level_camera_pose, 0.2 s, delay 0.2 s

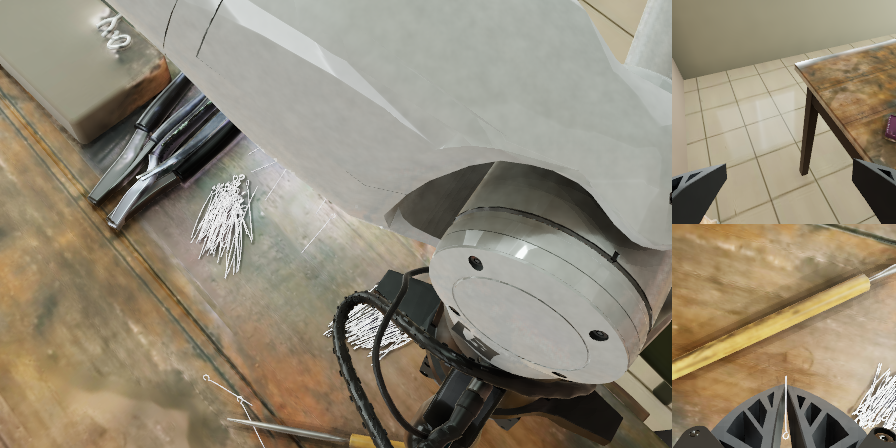R 92 505 139, -1 100 1, -82 -2 57, 1. L 332 248 -223, -76 58 -28, -34 1 94, 90. Camera 538, 0 89 45, 100 0 0
R523626285499600501418498557001 L583562194424558472466501594090

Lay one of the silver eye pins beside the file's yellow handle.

R525628279500600500451500587000
